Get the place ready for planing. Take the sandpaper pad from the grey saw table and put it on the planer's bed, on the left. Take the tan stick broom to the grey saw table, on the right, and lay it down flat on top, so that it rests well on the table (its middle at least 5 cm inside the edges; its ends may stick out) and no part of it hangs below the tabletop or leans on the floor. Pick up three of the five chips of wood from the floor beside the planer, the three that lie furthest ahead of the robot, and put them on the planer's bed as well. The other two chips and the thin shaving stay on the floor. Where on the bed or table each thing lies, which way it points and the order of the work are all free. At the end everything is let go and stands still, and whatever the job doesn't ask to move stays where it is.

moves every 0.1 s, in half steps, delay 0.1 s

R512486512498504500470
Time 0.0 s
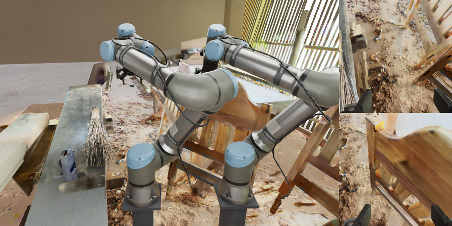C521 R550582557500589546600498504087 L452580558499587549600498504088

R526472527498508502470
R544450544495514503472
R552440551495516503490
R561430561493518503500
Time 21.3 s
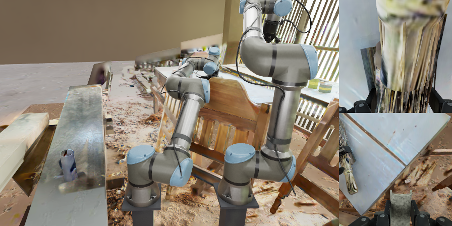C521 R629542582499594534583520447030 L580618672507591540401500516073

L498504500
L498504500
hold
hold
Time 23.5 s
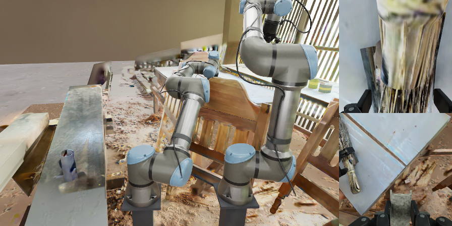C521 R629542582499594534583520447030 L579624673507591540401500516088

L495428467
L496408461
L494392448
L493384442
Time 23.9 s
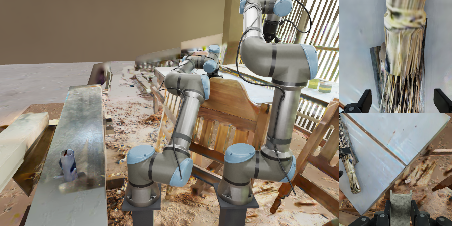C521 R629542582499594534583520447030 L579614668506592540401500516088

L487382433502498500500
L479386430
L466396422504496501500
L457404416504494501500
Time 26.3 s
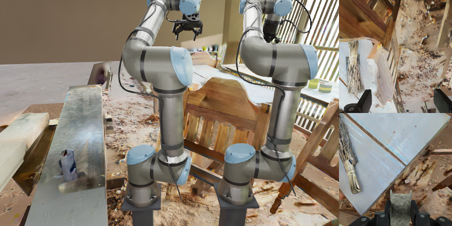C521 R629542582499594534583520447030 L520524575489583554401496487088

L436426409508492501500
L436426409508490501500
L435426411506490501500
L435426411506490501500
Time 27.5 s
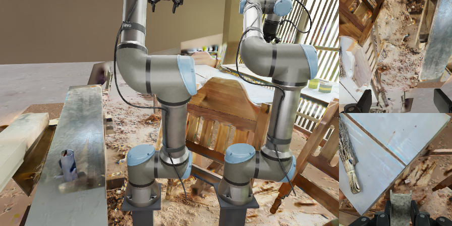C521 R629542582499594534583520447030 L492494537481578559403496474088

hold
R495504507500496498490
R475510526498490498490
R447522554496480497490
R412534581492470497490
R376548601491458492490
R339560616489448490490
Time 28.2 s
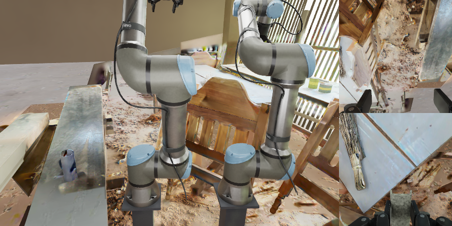C521 R618547593496595530590517459030 L492494537481578559403496474088

R302572622489440490490
R264582620487434490490
R226594605488428486490
R314564561491452491490
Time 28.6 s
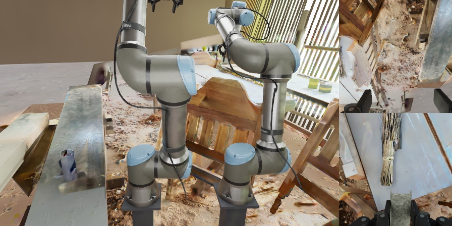C521 R581560614492597521599509495030 L492494537481578559403496474088

R294570544494450489490
R248584530492440489490
R273576524494446489490
R266578496494446489490
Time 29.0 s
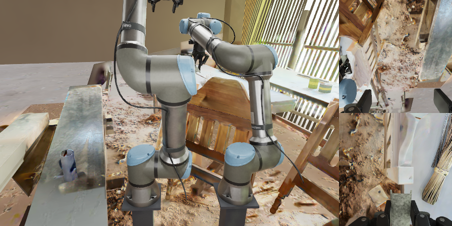C521 R538575623494599513595502531030 L492494537481578559403496474088

R228594468494438487490
R256582467494444489490
R264586442494444487490
R238600405494438485490
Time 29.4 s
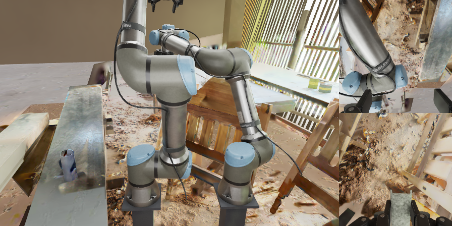C521 R495590618497600508579498561030 L492494537481578559403496474088

R267588412496444487490
R287588388496446487490
R276596356498440486490
R301586366498448488490
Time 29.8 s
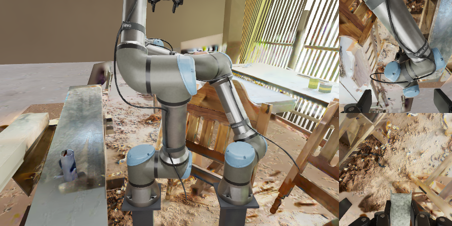C521 R453606600504600505552494585030 L492494537481578559403496474088

R330582361498452489490
R330590335498448488490
R350578352500454490490
R377572357500460490490
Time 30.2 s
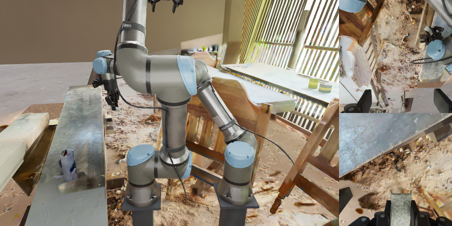C521 R418623571510599506520492598030 L492494537481578559403496474088

R387572348500460490490
R364590300500448488490
R401574334502458490490
R431556375501470494490
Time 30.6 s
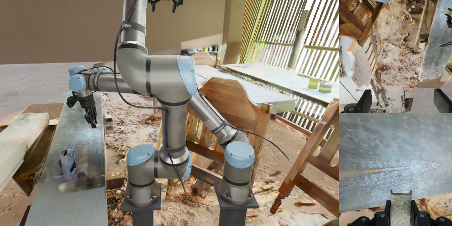C521 R397637542514599509492492599030 L492494537481578559403496474088

R460536423501482496490
R483516467500492498490
R497506491
hold
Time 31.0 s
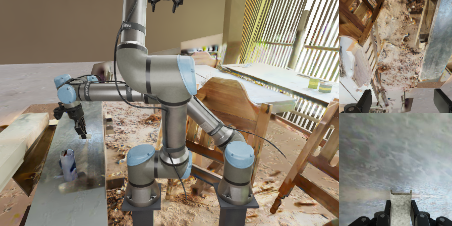C521 R390642529515598511481492598030 L492494537481578559403496474088

hold
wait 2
R500512500
R500524500
R500532500
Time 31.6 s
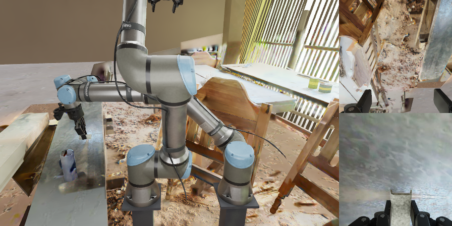C521 R390644529516598511481492598030 L492494537481578559403496474088

R500532500
R500524500
R500514500498500500520
R500504500498500500520
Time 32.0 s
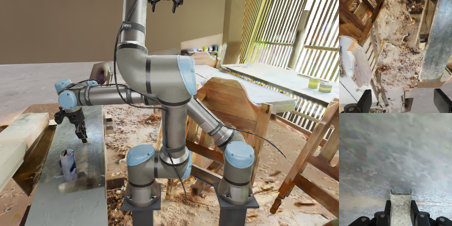C521 R390648529516598511481492598030 L492494537481578559403496474088

R500502500498500500520
R500500502500500500512
hold
hold
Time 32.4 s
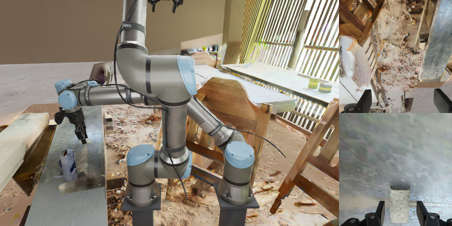C521 R390649529516598511481492598050 L492494537481578559403496474088

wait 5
R500484500
R500468500
R515450505
R531440511
R552434519
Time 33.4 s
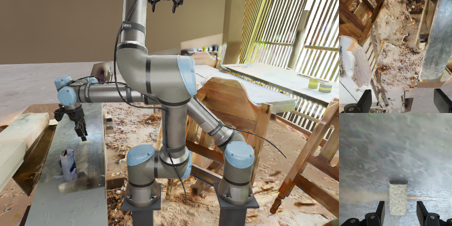C521 R391643529516598511481493598050 L492494537481578559403496474088

R559434524
R557444521
R548450518
R529472509
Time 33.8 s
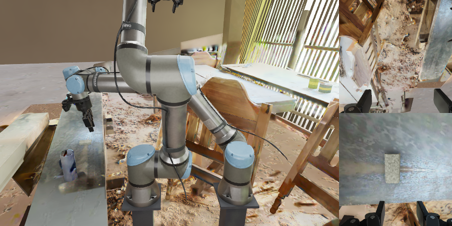C521 R401633533516598511481492598050 L492494537481578559403496474088

R513486504
hold
R500496500
R500496500
R500496500
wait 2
R506502515498502502500
R517514555493504507500
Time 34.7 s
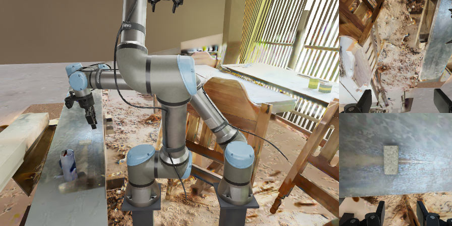C521 R403630534516598511481492598050 L492494537481578559403496474088

R539530610487508516500
R563542658484510526500
R587546686484510534500
R608544696488510537500
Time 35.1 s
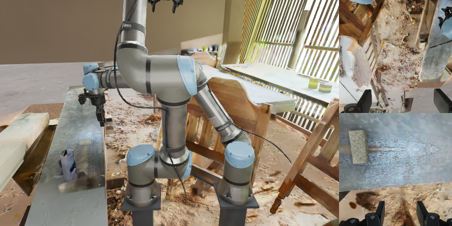C521 R411636555505600502486498599050 L492494537481578559403496474088

R622540686492510537500
R624530662495508534500
R607522625499506530500
R573512577501504518500
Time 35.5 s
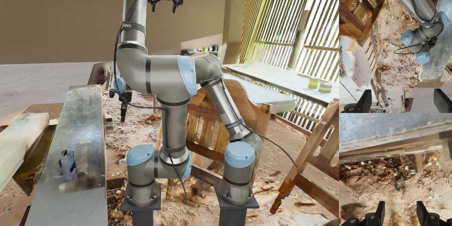C521 R432643587482598498492501600050 L492494537481578559403496474088

R533506532501502508500
R507500507
hold
hold
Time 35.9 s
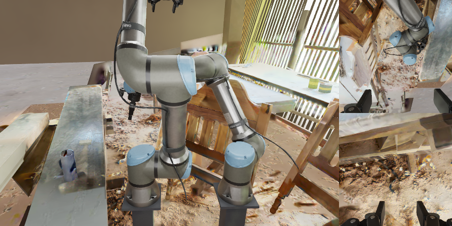C521 R439644594476597498493500600050 L492494537481578559403496474088

hold
R493512503
R481546507
R463598514499500504500
R449652516
R443700513499498506500
R446734505499498506500
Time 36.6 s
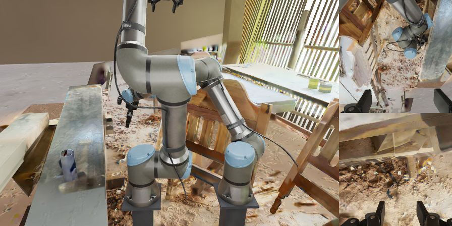C521 R432662597474597498493500600050 L492494537481578559403496474088

R456760495499498508500
R471776481499498508500
R487782466499498508500
R508778451499498506500
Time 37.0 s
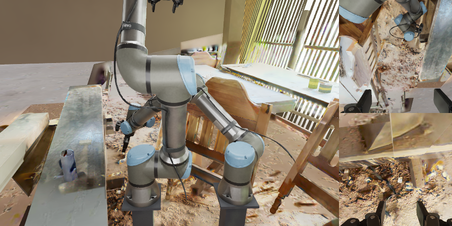C521 R425708596469595498492500600050 L492494537481578559403496474088

R526762441499498506500
R541738434499498506500
R549706433497498506500
R549668437
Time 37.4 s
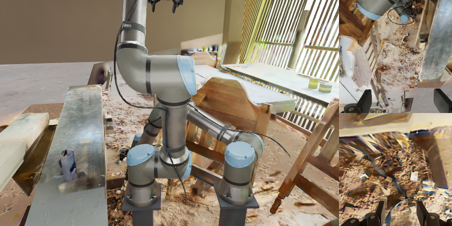C521 R429754586465594497491499600050 L492494537481578559403496474088

R543624448497498504500
R530576464
R515536482
R507512495
